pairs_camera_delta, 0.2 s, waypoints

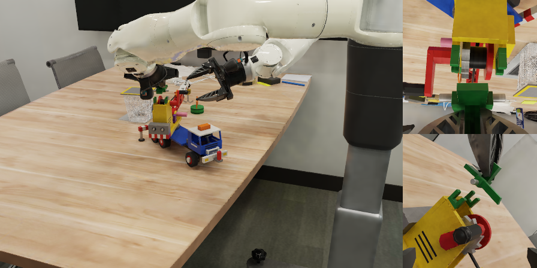R -19 -138 1229, -91 36 -18, -40 -86 31, 70. L -121 -145 1162, 14 22 97, -99 0 15, 9. Camera 529, -1 -93 -38

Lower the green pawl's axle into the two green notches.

R: position x=+0 y=+0 z=+0 grip=+1 | L: position x=-4 y=+2 z=+1 rotation rx=-1.0 ry=+2.4 rz=-4.4 grip=-9
